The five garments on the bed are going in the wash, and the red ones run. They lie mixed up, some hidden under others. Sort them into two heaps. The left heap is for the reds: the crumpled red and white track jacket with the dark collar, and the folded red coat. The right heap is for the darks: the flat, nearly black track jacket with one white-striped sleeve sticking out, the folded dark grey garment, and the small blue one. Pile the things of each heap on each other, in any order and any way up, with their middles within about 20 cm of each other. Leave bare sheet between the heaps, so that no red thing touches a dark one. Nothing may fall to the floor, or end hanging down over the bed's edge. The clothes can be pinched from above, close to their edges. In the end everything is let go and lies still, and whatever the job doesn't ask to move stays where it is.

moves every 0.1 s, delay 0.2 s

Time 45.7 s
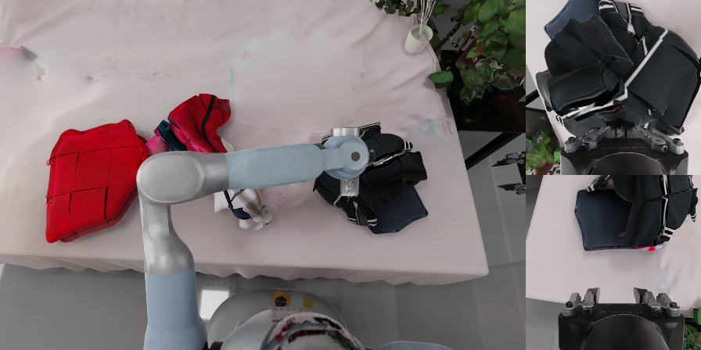C570 R646700324494596526477474594049e635620217 L574734348539585536408536515010e457652304

L507543484496498497492e499554506
L505532486497499498491e500541503
L503520489e500525501
L502509492e501510500
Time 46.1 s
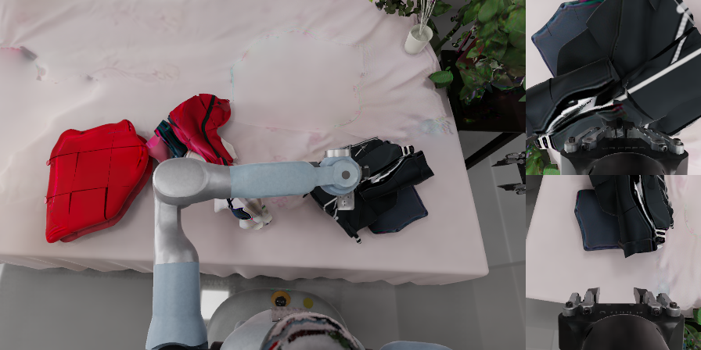C570 R646700324494596526477474594049e635620217 L576751344541584535409540511010e456673308

L501504494
L501502494
L501503494
L501503495
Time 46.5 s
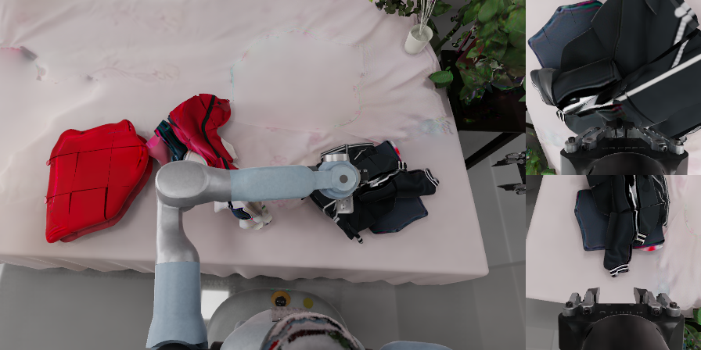C570 R646700324494596526477474594049e635620217 L576753344542584534409541511010e456677308

L501503495
L501503495
L501502496
L500501497
